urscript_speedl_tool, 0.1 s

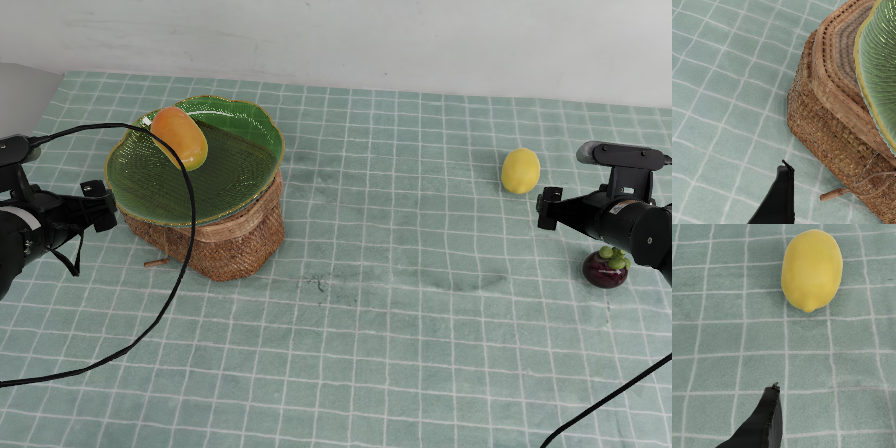R 333 582 430, 2 71 71, 99 7 -9, 94. L -310 497 366, -8 67 74, 97 -13 22, 80. Camera 739, 0 82 57, 100 0 0

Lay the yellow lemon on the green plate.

speedl(in_tool([0.062, -0.023, 0.120, -0.06, -0.02, 0.05]), a=5) # right
rq_move(11) # right
speedl(in_tool([-0.103, -0.074, -0.048, 0.00, 0.10, 0.17]), a=5) # left
rq_move(47) # left
